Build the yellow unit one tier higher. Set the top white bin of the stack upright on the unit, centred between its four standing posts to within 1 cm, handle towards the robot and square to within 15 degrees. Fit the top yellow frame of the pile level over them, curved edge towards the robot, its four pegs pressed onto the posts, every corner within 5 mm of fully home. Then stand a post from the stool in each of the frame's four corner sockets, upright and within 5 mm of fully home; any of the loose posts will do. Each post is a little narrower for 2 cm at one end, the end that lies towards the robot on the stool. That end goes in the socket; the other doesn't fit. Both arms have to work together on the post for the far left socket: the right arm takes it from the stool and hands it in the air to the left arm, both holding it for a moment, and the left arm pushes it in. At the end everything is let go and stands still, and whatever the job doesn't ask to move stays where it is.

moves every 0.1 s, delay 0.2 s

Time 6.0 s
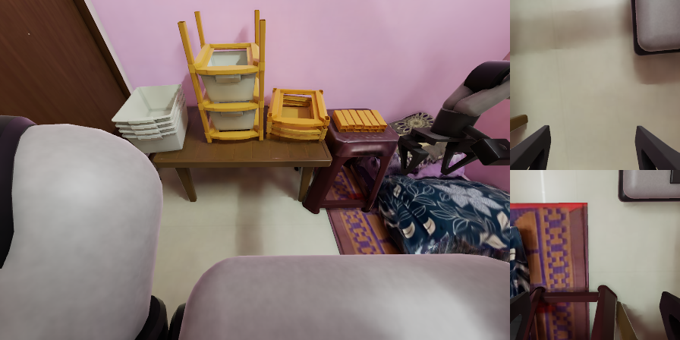C546 R595580318500597476400501500089e608511262 L430601309537592511493514401056e415499235

R502477497498499501500 L498486500500496499500
R502468499 L497480501500494499500
R501460498500501499500 L497474499499492498500
R502469499498499500500 L497479500500494499500
R500463504502500500500 L496479501500494499500
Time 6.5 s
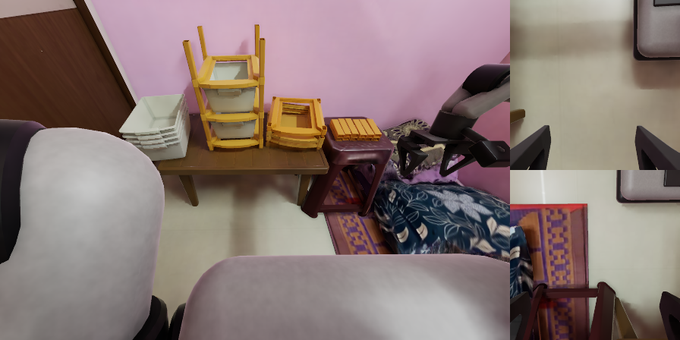C547 R600579320501597474400501501089e613510266 L436604312539591513502514401056e419500240

R502477499498498501500 L497486500499496499500
R502470497499500500500 L497480500499494498500
R502478498498499501500 L499485500500495499500
R501468499500500500500 L497480500500494499500
R502477498498499501500 L498486499499496499500
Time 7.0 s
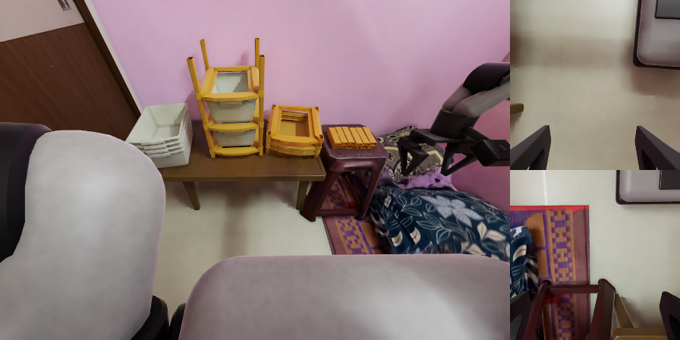C546 R598582325500597476400500502089e611513269 L433612318539591516509513401056e416505247

R502468499 L497480500499494499500
R502477499 L499486500500496499500
R502486499 L499491501
R502496498 L500497500e501499497
R502500494e496499496 L501497499e503503493
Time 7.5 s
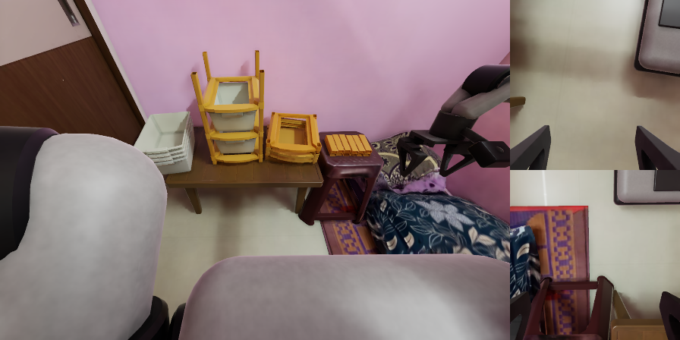C545 R595581324499597477400499500089e609513268 L429617315539590518516513402056e412507245

R503500496e495502494 L501494508e505503496
R502501497e495503494 L502493511e505503497
R502500498e495503495 Le505504496
Re494504495 L498497506
Re494504496 L500490518504502501500
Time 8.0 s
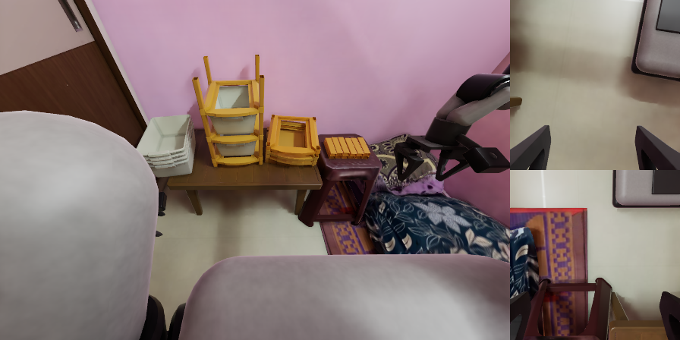C546 R596587321499597474400499500089e611517267 L429625307541590515519508402056e412512242

Re494504496 L500498506
Re494504496 L499504499
Re494504496 L499504498
Re494504496
Re494504496 L499498502
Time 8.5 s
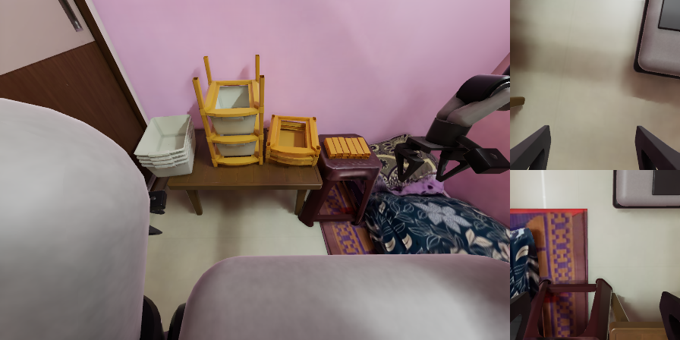C546 R596587321499597474400499500089e611517267 L429622312540590518518512402056e413513242

Re494504496
Re494504496
Re494504496
Re494504496
Re494504496
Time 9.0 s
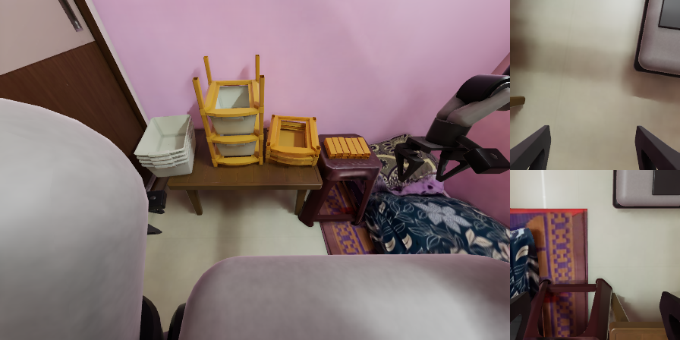C546 R596587321499597474400499499089e611517268 L429622312540590518517512402056e412513242

B504502499
B509505499
B513507499
B516509499
B517509499
B517509499
B517509499
B517509499
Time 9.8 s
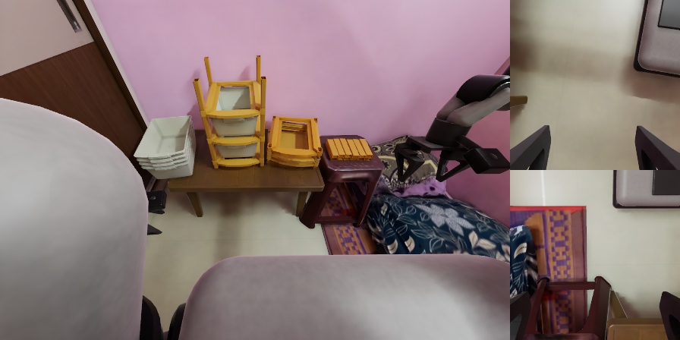C546 R599584322499597474400499500089e613514268 L432618314540590518517512402056e415509244

B517509499
B517509499
B517509499
B517509499
B517509499
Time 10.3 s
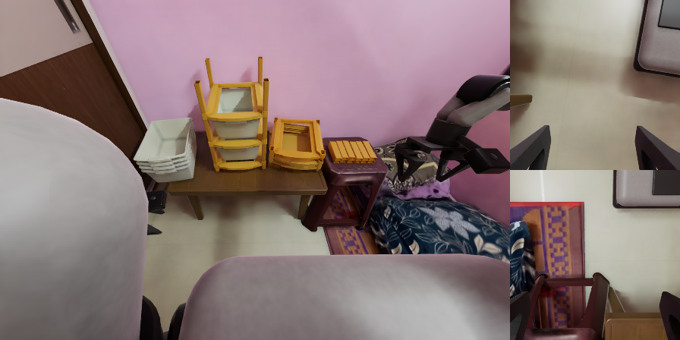C546 R598585323499597474400499501089e612515269 L430620316540590518516512402056e413511246

B516509499
B516509499
B516509499
B517509499
B517509499
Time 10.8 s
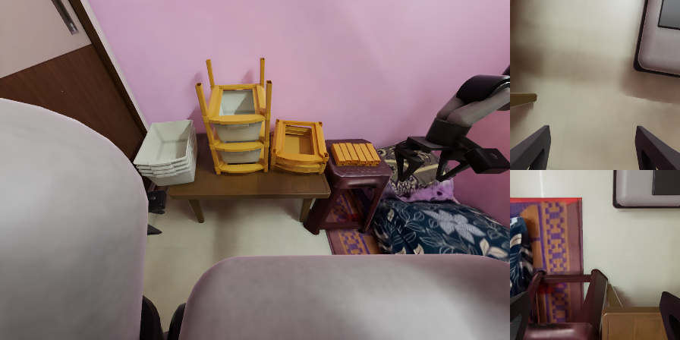C546 R597583323499597474400499500089e611513268 L430618315540590518517512402056e413509245

B517509499
B517509498
B517509498
B517510499
B517510499
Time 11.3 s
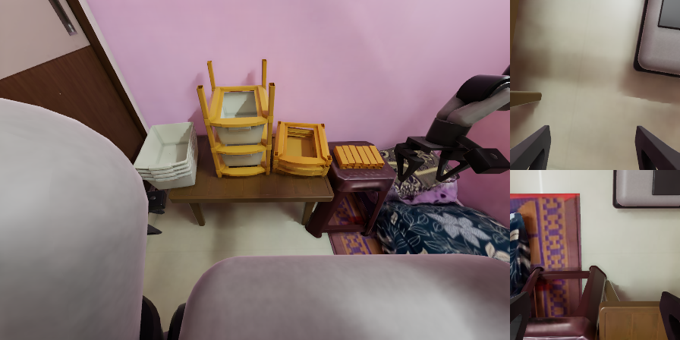C546 R595588323499597474400499500089e609518269 L427623315540590518517512402056e410514245

B517510499
B517509499
B517509499
B517509499
B517509499
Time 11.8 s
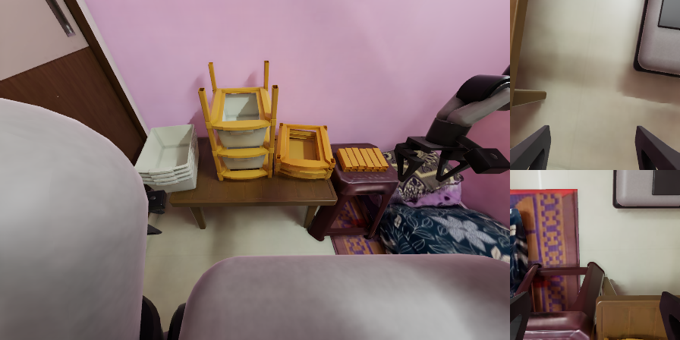C546 R598585319499597474400499501089e612515264 L431620311540590518516512402056e414511241

B517509499
B517509499
B517509499
B516509499
B516509499
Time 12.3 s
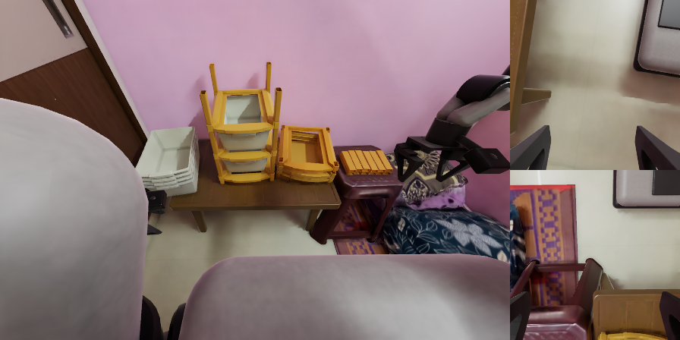C547 R597583321499597474400499500089e611513267 L429618312540590518517512402056e413509242

B516509499
B517509499
B517509499
B517509498
B517509498
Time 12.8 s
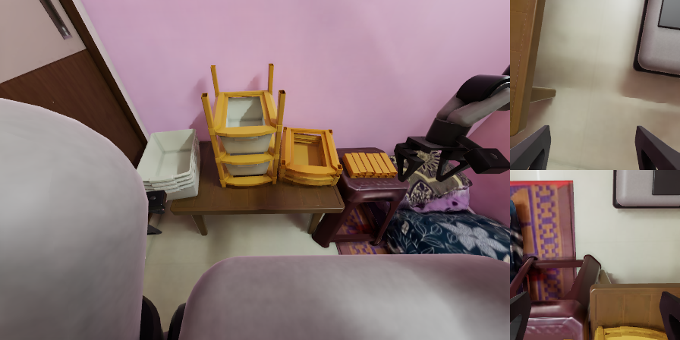C547 R600586319499597474400499502089e613516264 L432621313540590517515512402056e414512243

B517509499
B517509499
B517510499
B517510499
B517510499
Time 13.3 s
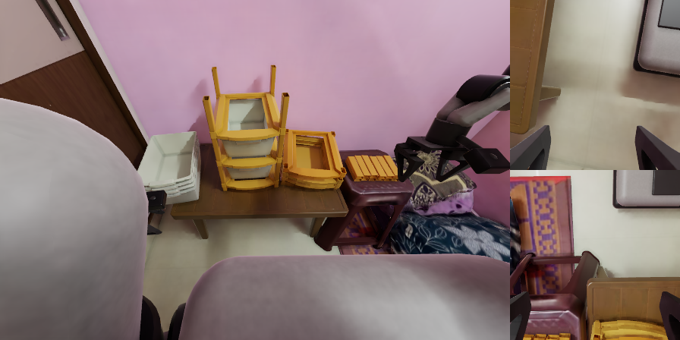C547 R596587325500597474400499498089e611517271 L428622314539590519519512403056e413513243

B517509499
B517509499
B517509499
B517509499
B516509499
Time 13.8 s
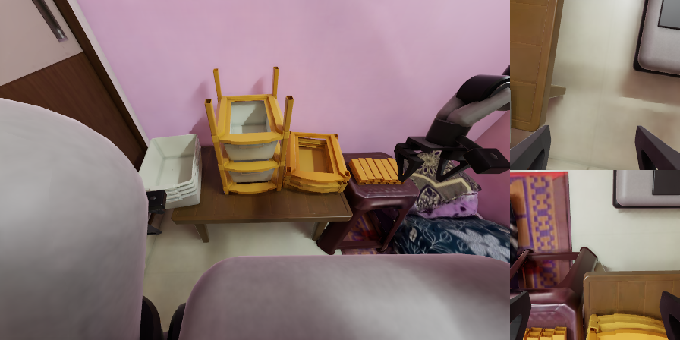C546 R600586321499597474400499500089e614516266 L432620312540590518517512402056e416511242

B516509499
B516509499
B517509499
B517509499
B517509499
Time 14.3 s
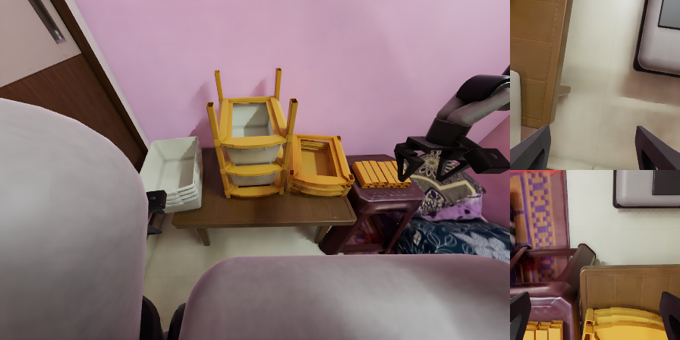C546 R598584321499597474400499500089e612514267 L431619313540590518517512402056e414510243

B517509499
B517509499
B517509499
B517509499
B517509499
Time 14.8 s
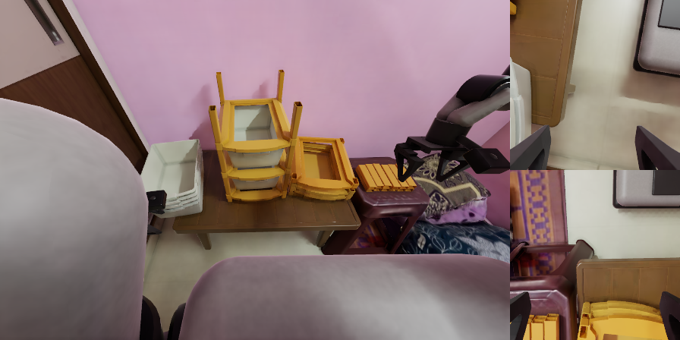C547 R597581323500597474400499499089e612512269 L430616313540590518518512402056e414507243

B517510499
B517510499
B517510498
B517509499
B517509499
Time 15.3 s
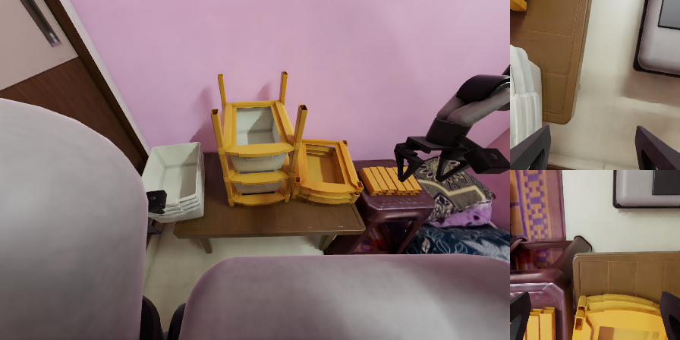C546 R599584321499597474400499500089e613514267 L431619312540590518517512402056e415509242

B517509499
B516509499
B516509499
B516509499
B517509499
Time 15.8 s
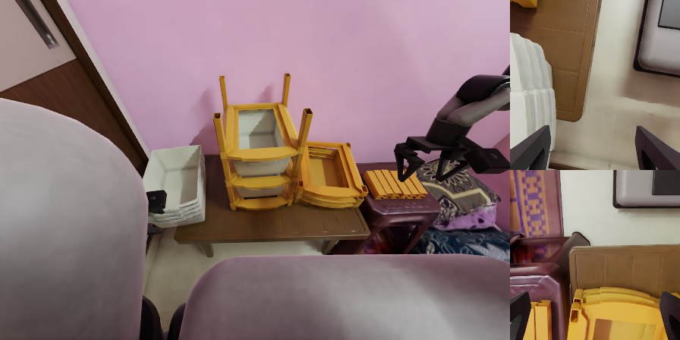C547 R599587323499597474400499501089e612517269 L431622316540590517516512402056e414512247

B517509499
B517509498
B517509498
B517509499
B517509499
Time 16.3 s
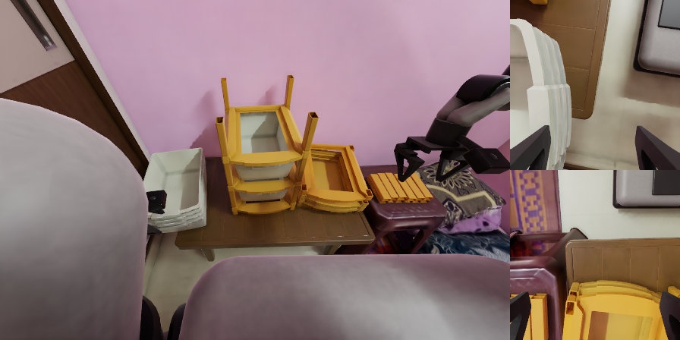C546 R597585320499597474400499500089e611515266 L430620313540590518517512402056e413511243

B517509499
B517509499
B517509499
B517510499
B517510499
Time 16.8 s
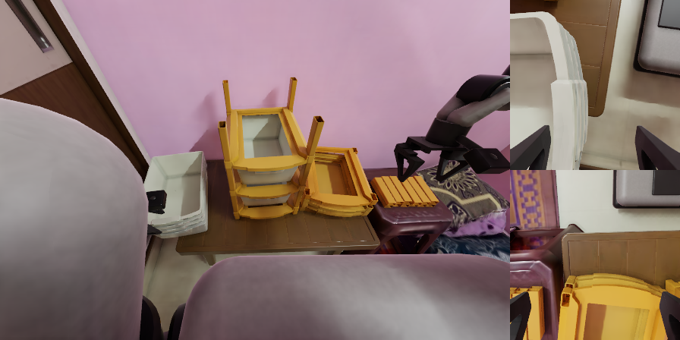C546 R597583322499597474400499500089e611513268 L429618314540590518517512402056e413509244

B517510499
B517509499
B512507499
B508504499
hold
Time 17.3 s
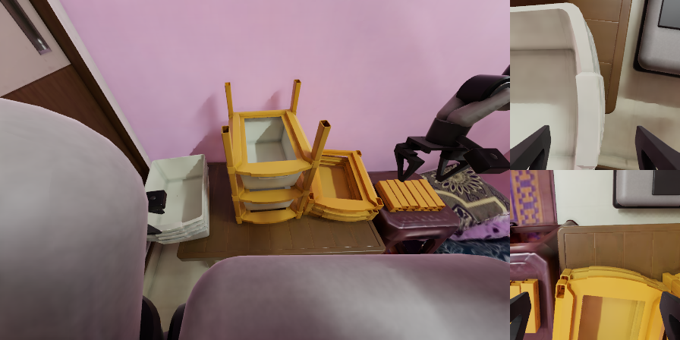C546 R598580320499597474400499499089e613510265 L431615310540590518517512402056e415506239

hold
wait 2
L500502500
L500504500
L501505499
L500505499
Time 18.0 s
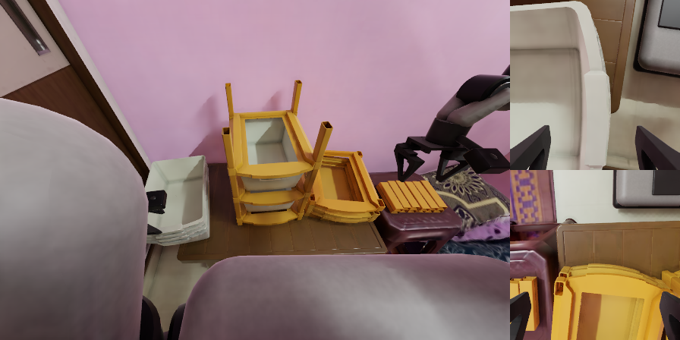C546 R596586319499597474400499499089e611516265 L429621310540590518517512402056e412512240

L500505499
L499506499
L500506499
L500507499
L500505499500499501500
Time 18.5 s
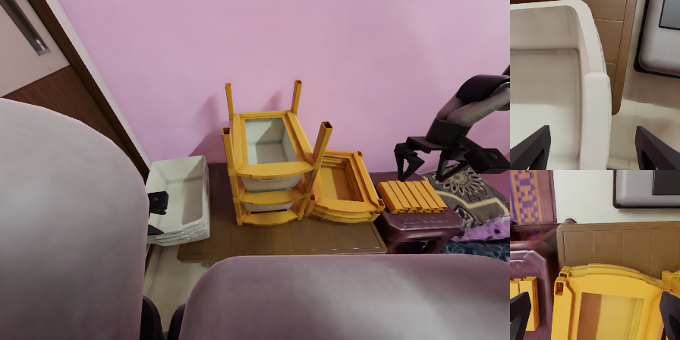C546 R596586319499597474400499499089e611516265 L429623310540590518518512402056e412513241

L500505498
L500505498
L501506498
L501507498
L499507497
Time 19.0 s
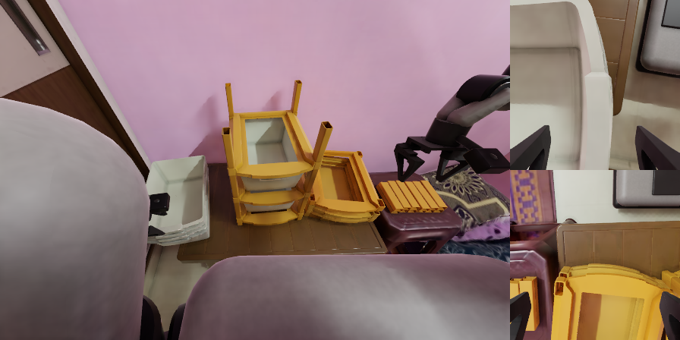C546 R596586319499597474400499499089e611516265 L429624311539590519518513402056e412514242

L499507497
L500506498
L500507498
L500505498
L499505497
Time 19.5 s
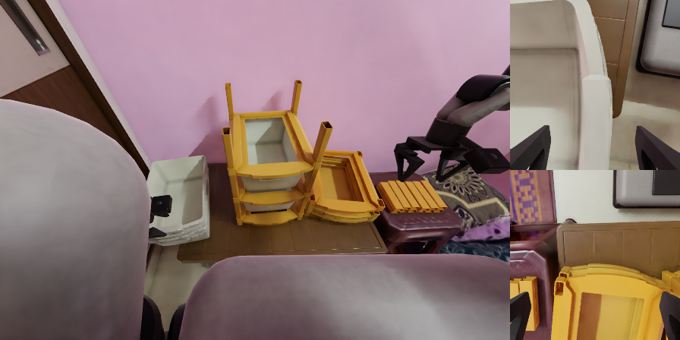C546 R596586319499597474400499499089e611516265 L430627311540590519518513402056e411515244

L499506498
L499507498
L500507498
L500506499
L500506499
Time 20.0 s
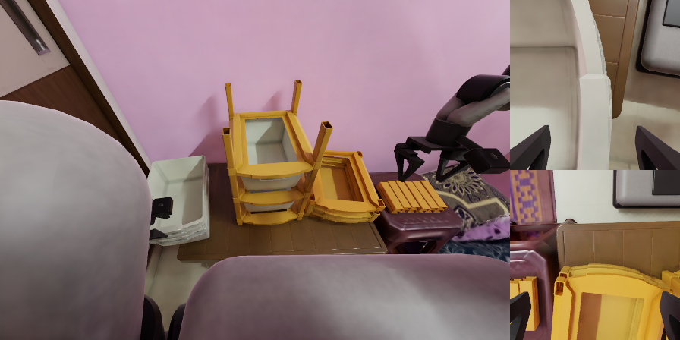C546 R596586319499597474400499499089e611516265 L430629311539590519518512402056e411516245

L500506499
L500506499
L499504499
L499504499
L499505499
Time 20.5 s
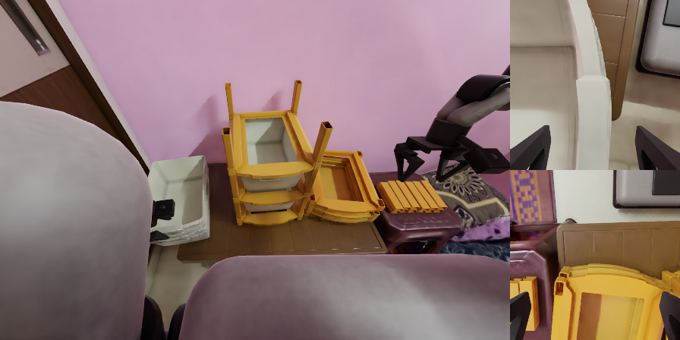C546 R596586319499597474400499499089e611516265 L430631310540590518518512402056e411518246

L499506500
L500506500
L499506499
L500505500
L499506499
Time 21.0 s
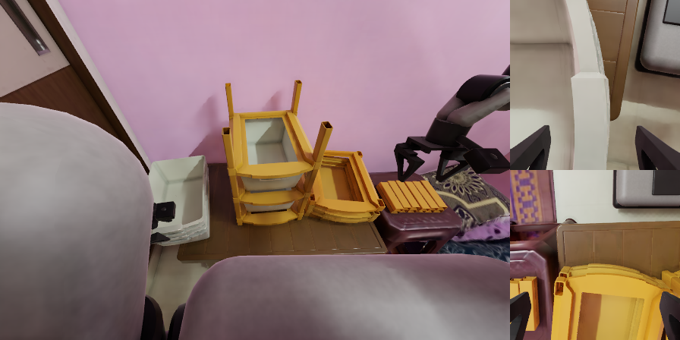C546 R596586319499597474400499499089e611516265 L430634310539590518519512402056e410519248

L500505500
L499504500
L499502501501500500460
L499501501501500500460
L500500500501500500466
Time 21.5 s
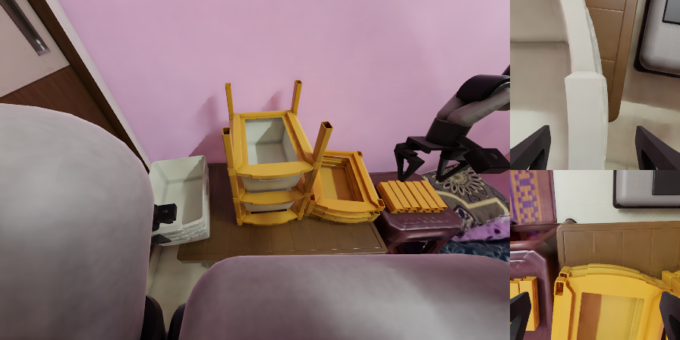C546 R596586319499597474400499499089e611516265 L430636310539590518519511402042e410520249

L500500501500500500487
L500500500500500500491
L500500500500500500491
L500500500500500500491
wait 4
L500476500
L500452500
L498436502
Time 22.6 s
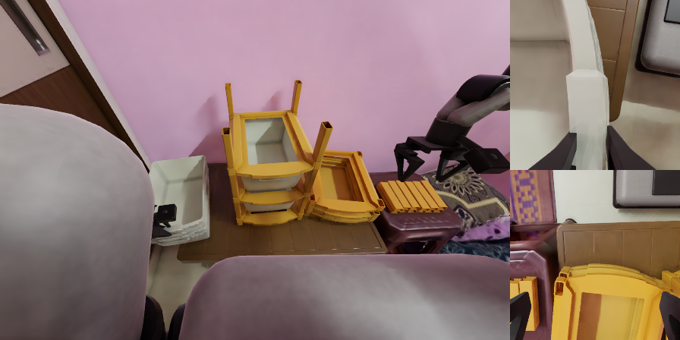C546 R596586319499597474400499499089e611516265 L430635309539590518519511402018e411518246

L496436503
L498438504
L500437507
L503436511502500501490
L505437511
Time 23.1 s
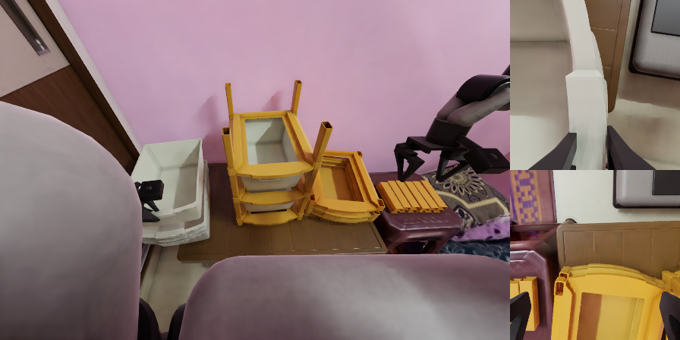C546 R596586319499597474400499499089e611516265 L431608309540590517518510402018e415507233

L508439512502501500490
L509440512502502500490
L508440512
L509439511501502500490
L509439510
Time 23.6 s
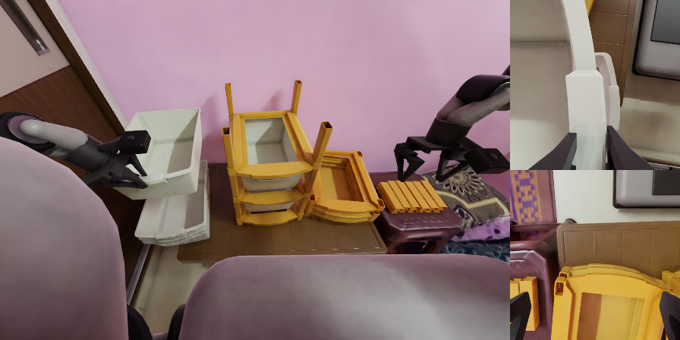C546 R596586319499597474400499499089e611516265 L434576316539591517515512402018e419501222

L511440511501502501490
L512441511501503500490
L512441511501503500490
L515444512501502500490
L522446513
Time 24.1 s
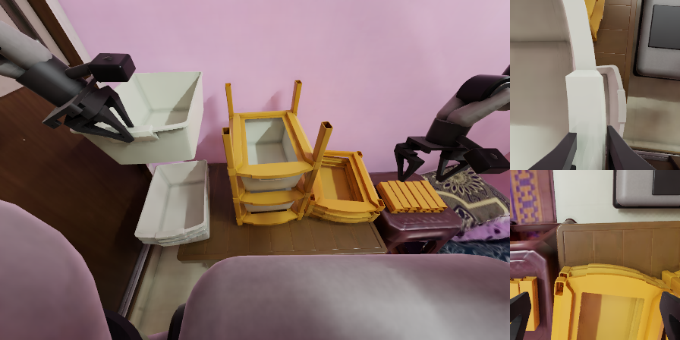C546 R596586319499597474400499499089e611516265 L438550320538591515511512401018e420499221

L524467509
L519486505
L516495502
L517495502
L518493503
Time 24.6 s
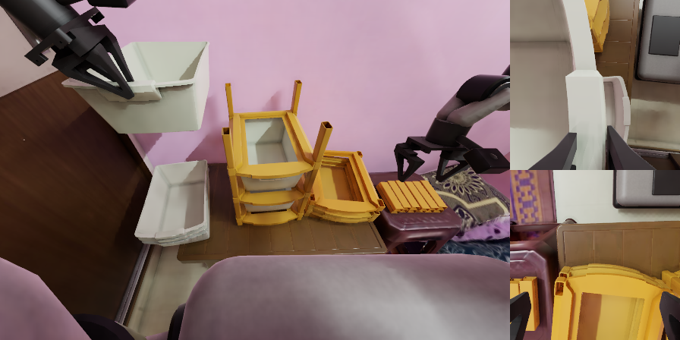C546 R596586319499597474400499499089e611516265 L446534325538591514511511401018e418498227

L517492504
L517492504
L516492503
L516494503
L517495503
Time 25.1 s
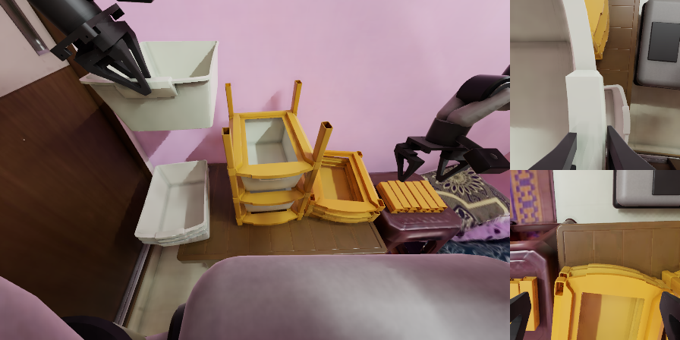C546 R596586319499597474400499499089e611516265 L453533327538591514510511401018e418498231

L518496502
L518496502
L517495503
L518495503
L518495503e496502512
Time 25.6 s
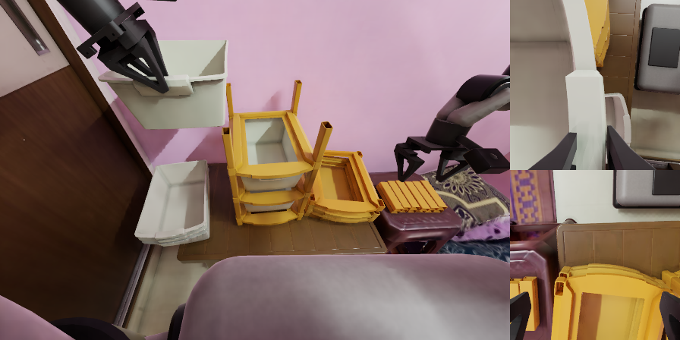C546 R596586319499597474400499499089e611516265 L460533328538591514511511401018e417498235

L517496502e496502512
L514503502
L512505501
L516500502
L517498502
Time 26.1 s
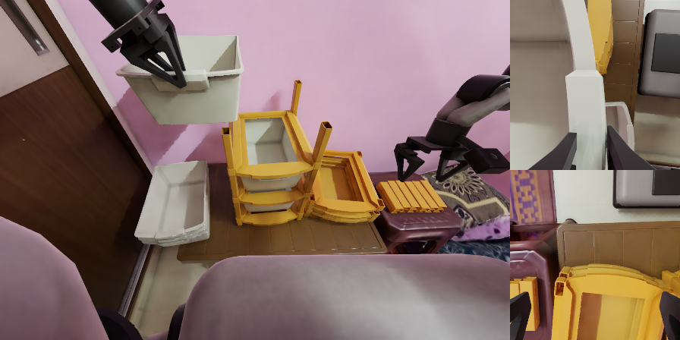C546 R596586319499597474400499499089e611516265 L467533330538591515511512401018e416499240

L518496502
L518495502
L518495502
L516496502
L516496502
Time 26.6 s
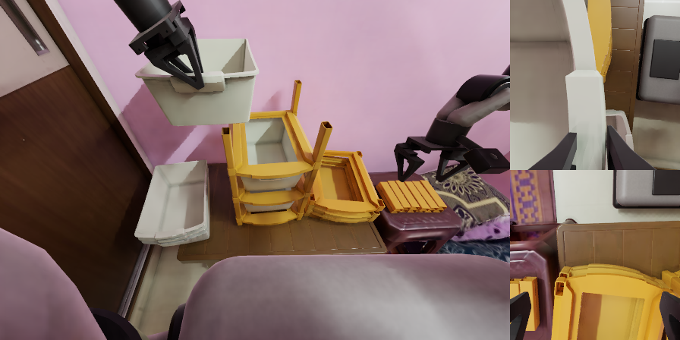C546 R596586319499597474400499499089e611516265 L475533332539591515511511401018e416500246

L517496502
L518496503
L517496503
L517495502e506495509
L516495503e507495509
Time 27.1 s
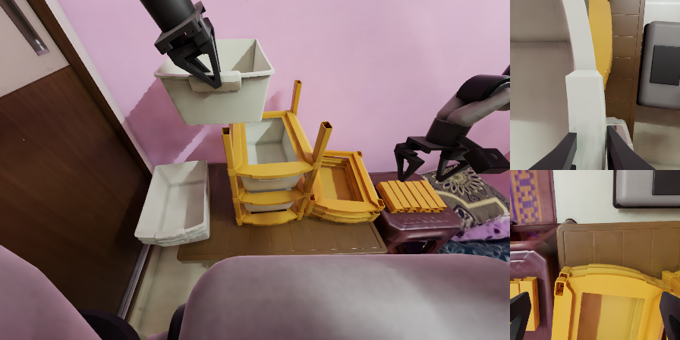C546 R596586319499597474400499499089e611516265 L482533333539591514510511401018e417500253

L515495503
L515498502
L515498502
L515498503
L515498503
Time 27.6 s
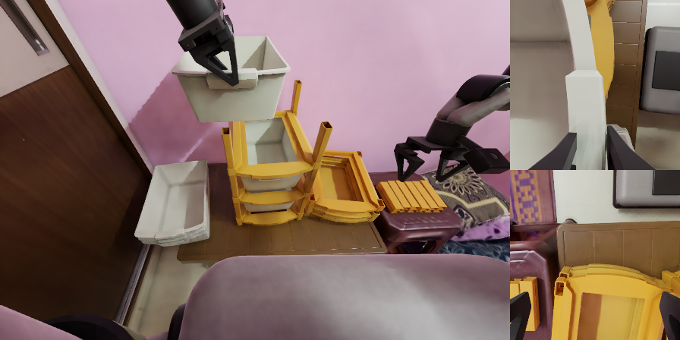C546 R596586319499597474400499499089e611516265 L490533335539591515510512401018e420500259

L516498502
L516498502
L516498502
L515498503
L514498503
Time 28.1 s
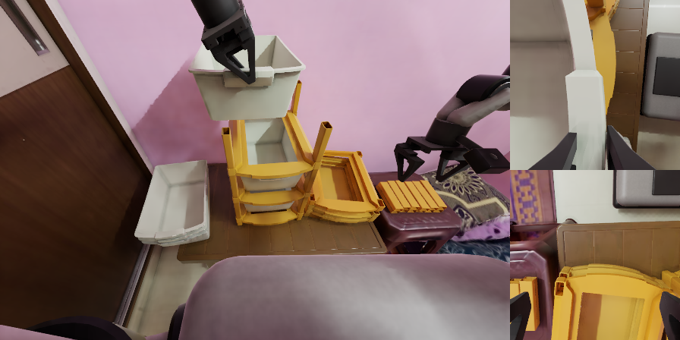C546 R596586319499597474400499499089e611516265 L497533336539591515510512401018e423500265

L514500502
L514502502
L514503502
L514503502
L514504503
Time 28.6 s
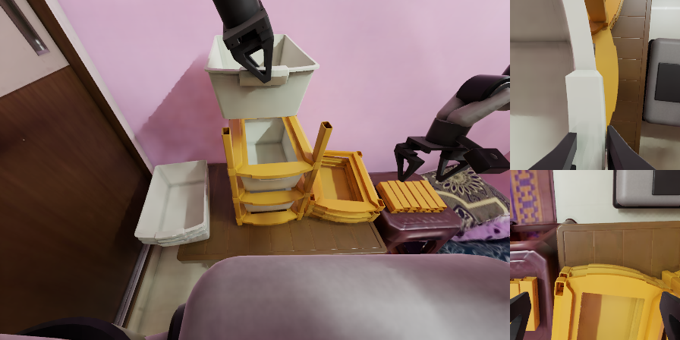C546 R596586319499597474400499499089e611516265 L504533338539591516510513401018e426501272

L514505503
L514505502
L511504501
L507507500
L502512501
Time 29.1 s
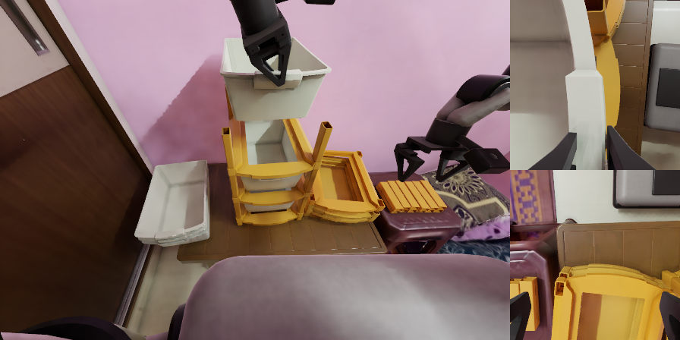C546 R596586319499597474400499499089e611516265 L511536339539591516510513401018e429502277

L501515500
L502517498
L503515498
L503514498
L503515498
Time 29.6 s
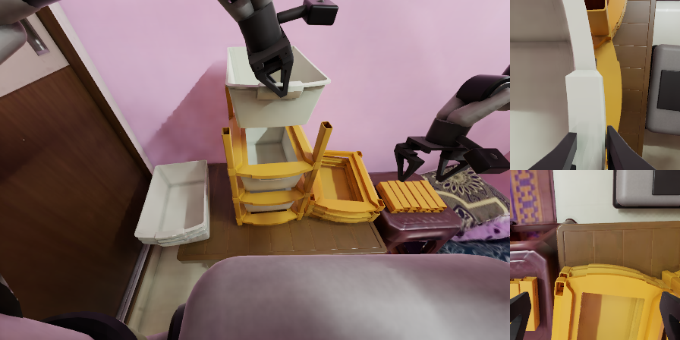C546 R596586319499597474400499499089e611516265 L511543340539591516511513401018e429505280

L502514498
L501512498
L501511498
L501510498
L500509498
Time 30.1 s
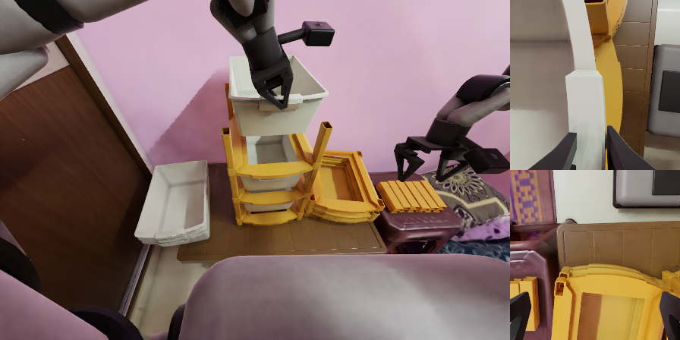C546 R596586319499597474400499499089e611516265 L512549341539591516511513401018e429509281

L501508498
L500508498
L500507498
L500506498
L500505499
